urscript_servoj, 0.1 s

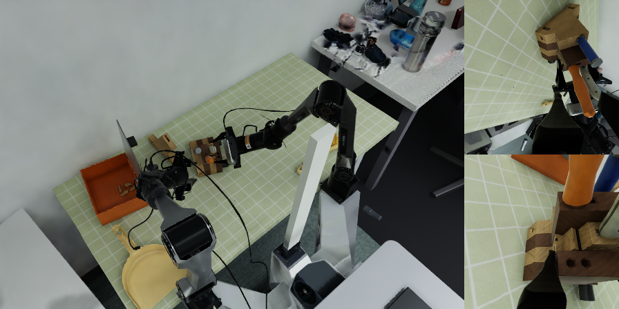R joints 33 103 -37 -13 -31 -35, 347 -39 90, 64 56 -52, 75 -33 57, 64. L joints -9 80 -46 -61 53 -11, 274 109 184, 23 -73 -64, 53 -46 71, 46. Camera -321 443 1147, 47 -39 -79, -64 -77 0
servoj([0.5796, 1.7940, -0.6525, -0.2338, -0.5389, -0.6065]) # right
rq_move(93) # right
servoj([-0.1537, 1.3966, -0.8110, -1.0600, 0.9255, -0.1912]) # left
rq_move(138) # left

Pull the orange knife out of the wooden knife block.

servoj([0.5795, 1.7911, -0.6504, -0.2391, -0.5514, -0.6115]) # right
rq_move(122) # right
servoj([-0.1927, 1.4199, -0.8050, -1.1693, 0.9131, -0.2213]) # left
rq_move(137) # left
